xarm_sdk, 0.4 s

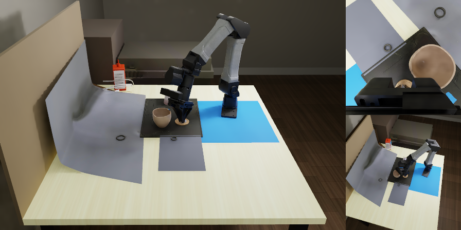R 196 193 22, 18 36 -92, 89 -46 0, 11. Camera 1 1437 723, 16 -87 -47, -98 -19 0
arm.set_servo_cartesian([196.1, 193.3, 22.2, -179.9, -23.5, 62.6])
arm.set_gripper_position(127)

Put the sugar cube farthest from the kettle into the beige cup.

arm.set_servo_cartesian([204.0, 195.6, 64.2, -182.1, -29.3, 63.6])
arm.set_gripper_position(0)
